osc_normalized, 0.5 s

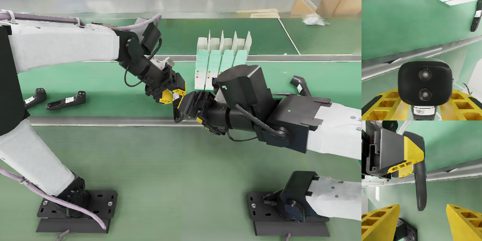R 207 -28 161, 50 62 -60, -3 -68 -73, 63. L 294 15 131, -1 -65 -76, 3 -76 65, 35. Camera -80 -4 554, 55 2 -83, 1 -100 -1

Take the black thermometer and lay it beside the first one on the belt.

[-0.002, -0.001, -0.009, -0.005, 0.006, -0.007, -0.36, 0.002, 0.001, -0.007, -0.002, 0.004, -0.005, 1.00]
